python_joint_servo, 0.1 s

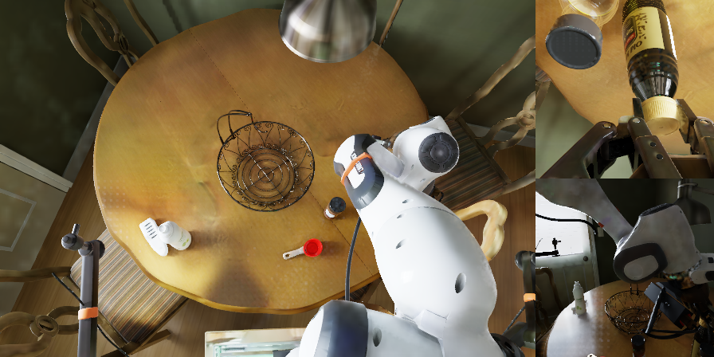R joints -18 10 -4 -132 20 170 -23, 589 -252 215, 44 -14 -88, 30 95 0, 33. Camera 220 91 1004, 33 0 -94, -2 -100 0
arm.servo_j([-0.309, 0.174, -0.067, -2.295, 0.355, 2.968, -0.408])
arm.gripper.move(0.033)

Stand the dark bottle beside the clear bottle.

arm.servo_j([-0.305, 0.167, -0.070, -2.305, 0.349, 2.965, -0.402])
arm.gripper.move(0.000)
